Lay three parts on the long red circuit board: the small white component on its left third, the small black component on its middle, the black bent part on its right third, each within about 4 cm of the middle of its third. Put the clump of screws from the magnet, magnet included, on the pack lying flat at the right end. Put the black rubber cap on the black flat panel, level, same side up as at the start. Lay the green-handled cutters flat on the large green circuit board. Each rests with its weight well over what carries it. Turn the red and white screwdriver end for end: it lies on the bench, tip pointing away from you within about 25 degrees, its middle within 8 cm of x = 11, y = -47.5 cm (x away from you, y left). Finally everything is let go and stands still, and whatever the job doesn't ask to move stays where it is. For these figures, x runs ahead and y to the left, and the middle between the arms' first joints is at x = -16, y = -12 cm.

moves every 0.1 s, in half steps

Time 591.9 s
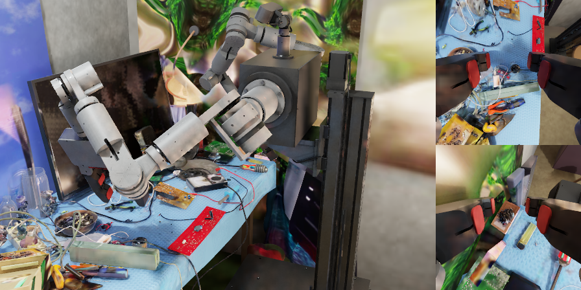C520 R562707802553584506499507400098e519570745 L430674614523586545592496460106e447622536

R500500500500500500514
R500500500500500500506
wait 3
R499498503
R499496503
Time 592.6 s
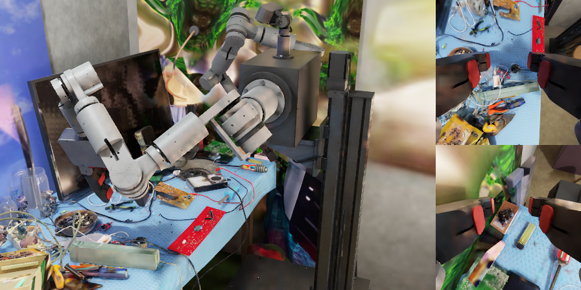C520 R562707802553584505498507400106e519570745 L430674614523586545592496460106e447622536

R500494500
R501492502
R497488499
R493486494
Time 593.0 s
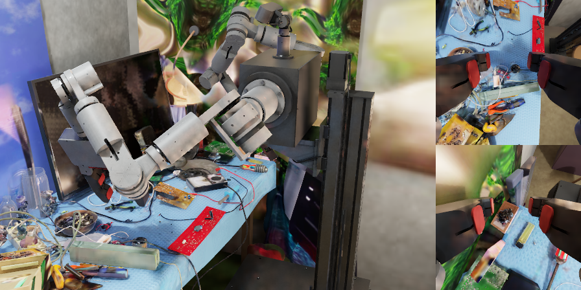C520 R562705801553584505498507400106e520569745 L430674614523586545592496460106e447622536

R493480492
R493474494
R494476496
R493478494
